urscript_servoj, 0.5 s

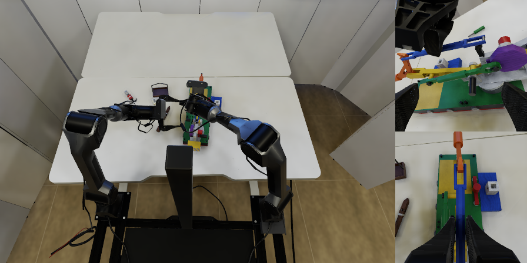R joints 47 116 -91 -38 53 71, 398 -18 175, 63 -5 -78, -7 -100 1, 10. L joints -10 106 -51 85 -55 -9, 354 70 153, 28 -88 -40, -87 -5 -49, 99. Camera -198 -17 968, 50 0 -87, 3 -100 2
servoj([0.8245, 2.0173, -1.5940, -0.6646, 0.9286, 1.2419]) # right
rq_move(229) # right
servoj([-0.1737, 1.8501, -0.8910, 1.4801, -0.9594, -0.1620]) # left
rq_move(2) # left

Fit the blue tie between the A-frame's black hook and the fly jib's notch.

servoj([0.8243, 2.0121, -1.5776, -0.6650, 0.9091, 1.2458]) # right
rq_move(255) # right
rq_move(0) # left
